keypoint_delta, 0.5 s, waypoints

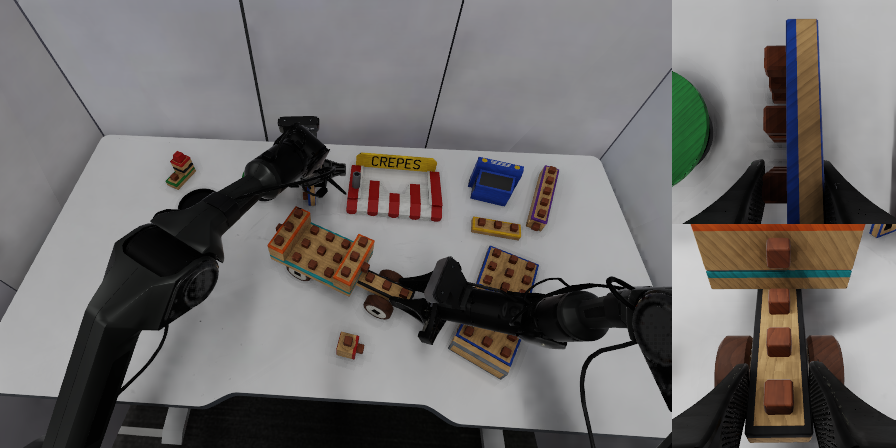R 113 634 288, -77 49 41, 46 -1 89, 31. L -57 618 533, -3 86 50, 100 1 4, 27. Camera 695, 0 83 56, 100 0 0

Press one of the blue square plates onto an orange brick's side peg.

R500500500514500527486500472 L484464492483502491537503497
